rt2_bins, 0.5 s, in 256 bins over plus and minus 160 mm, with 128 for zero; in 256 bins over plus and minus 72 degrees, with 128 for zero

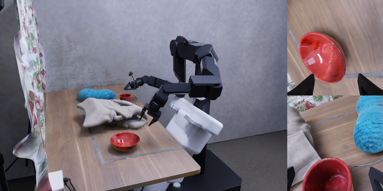R 440 -227 125, 93 0 -37, -12 -94 -31, 99. L 522 422 144, 44 -22 -87, -76 42 -49, 56. Camera 995 1684 793, -32 -88 -34, -94 35 0

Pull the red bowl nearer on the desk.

0 128 128 128 128 128 128 2 154 145 92 130 134 121 152
